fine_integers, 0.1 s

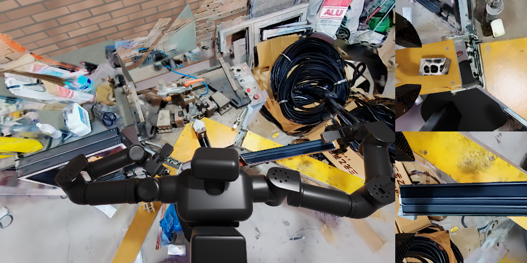R 255 -667 173, 2 -8 -100, 99 16 0, 101. L 109 265 96, -3 -1 -100, -56 -83 2, 56. Camera -26 49 1241, 31 1 -95, -1 -100 -1
25543,-66674,17329,19882,23412,-802,10084,10890,26501,9591,29896,-9156,-428,5619

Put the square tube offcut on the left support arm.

25542,-66675,17329,19880,23405,-789,10041,14332,29121,13051,30076,-9081,-2,9447
